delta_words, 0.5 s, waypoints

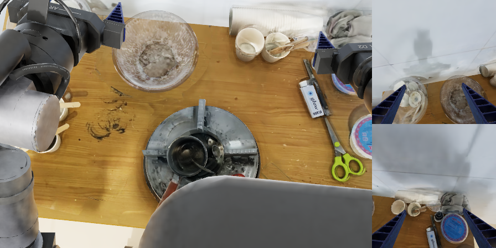R 270 658 272, -6 61 79, 100 2 6, 103. L -157 638 322, 21 55 81, 97 1 -25, 103. Camera 868, 0 98 19, 100 0 0

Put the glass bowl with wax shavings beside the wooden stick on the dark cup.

L right 1 down 17 near 6 tipnear 6 ccw 2 tipright 4 close 13
